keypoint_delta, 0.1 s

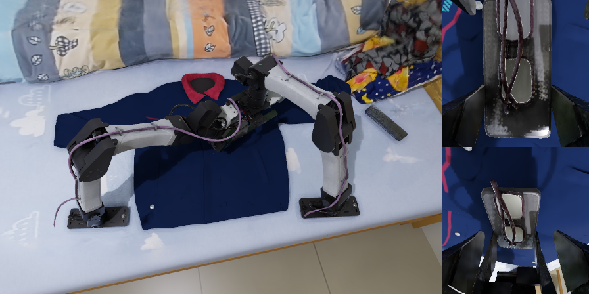R 77 827 511, -3 100 3, 53 4 -85, 87. L 4 873 475, 61 68 41, 55 0 -84, 76. Camera 964, 0 90 44, 100 0 0

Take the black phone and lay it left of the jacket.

R566483497499490524484506507 L463492497478496545518497473
